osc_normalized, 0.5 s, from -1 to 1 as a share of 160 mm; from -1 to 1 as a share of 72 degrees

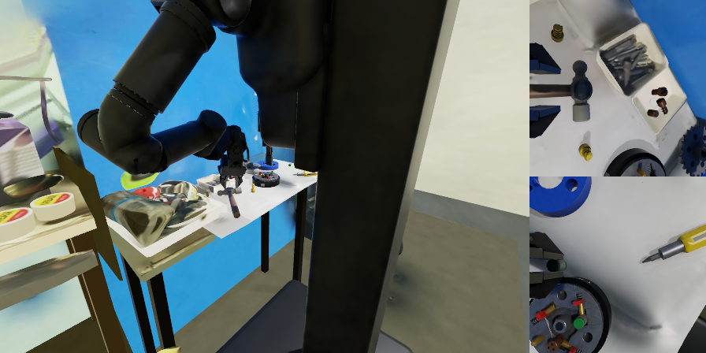R 282 -275 75, 1 -1 -100, -51 86 -2, 14. L 220 15 69, 44 -24 -86, -57 -82 -6, 35. Camera -402 537 393, 62 -70 -35, -75 -66 0

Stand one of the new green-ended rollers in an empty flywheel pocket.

[-0.043, 0.206, -0.003, 0.005, 0.000, 0.184, 1.00, 0.000, 0.000, 0.000, 0.000, 0.000, 0.000, 0.33]
